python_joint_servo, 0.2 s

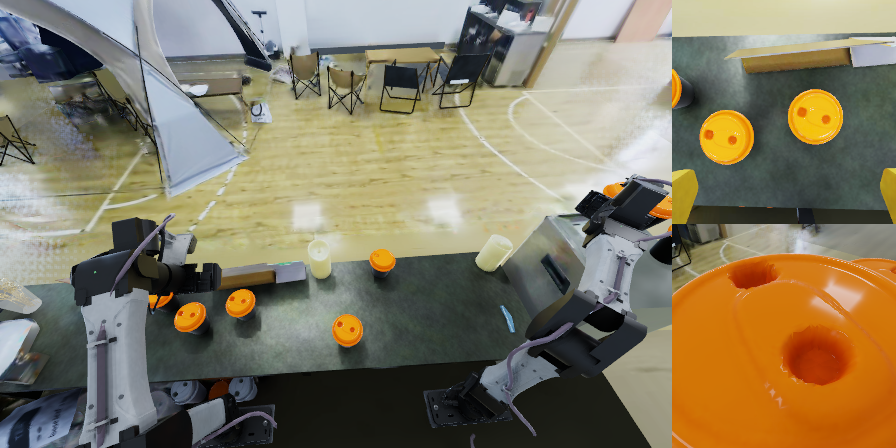R joints -47 101 99 -19 6 2, 359 -715 343, 57 -75 -34, -79 -61 0, 72. L joints 14 76 96 -84 6 12, 268 358 296, 45 0 -89, 1 -100 0, 94. Camera -61 28 850, 65 -3 -76, -7 -100 -2
right.servo_j([-0.819, 1.758, 1.729, -0.324, 0.101, 0.029])
right.gripper.move(0.072)
left.servo_j([0.242, 1.333, 1.681, -1.467, 0.111, 0.212])
left.gripper.move(0.094)

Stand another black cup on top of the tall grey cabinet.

right.servo_j([-0.832, 1.815, 1.724, -0.286, 0.104, 0.033])
right.gripper.move(0.071)
